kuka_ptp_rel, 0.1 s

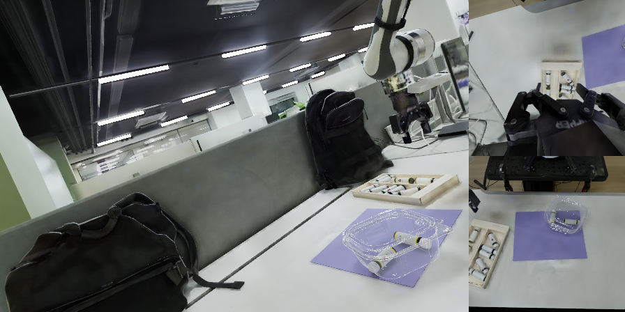R joints -48 21 14 -120 -7 141 -16, 480 -331 175, 0 0 -100, 25 97 0, 88. Camera 70 576 393, 86 -51 -6, -49 -79 -37

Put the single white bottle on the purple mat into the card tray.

GRIP(88.2)
